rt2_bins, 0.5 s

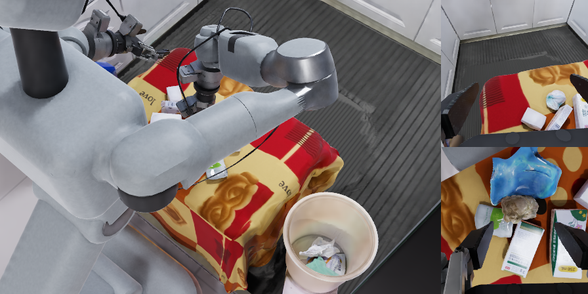R 331 -16 626, -25 -4 -97, 39 91 -13, 76. L 425 210 769, 81 -13 -57, -15 -99 1, 100. Camera -207 -530 1810, 39 32 -86, 63 -78 0

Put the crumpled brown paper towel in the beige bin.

0 115 126 80 128 127 127 63 128 128 128 128 128 128 0
